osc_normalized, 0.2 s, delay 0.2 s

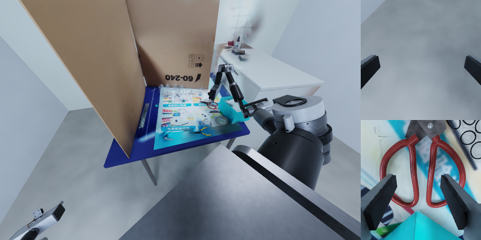R 556 -792 38, 0 0 -100, 32 -95 0, 40. L 647 416 -130, 74 1 -67, 0 -100 -2, 82. Base. Head -40 45. Camera 125 -52 657, 53 -46 -72, -65 -76 0

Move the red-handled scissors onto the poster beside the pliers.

[-0.007, -0.010, -0.051, 0.000, -0.002, 0.013, 0.01, 0.000, 0.000, 0.000, 0.000, 0.000, 0.000, -0.99, 0.000, 0.000, 0.000, 0.000, 0.000]
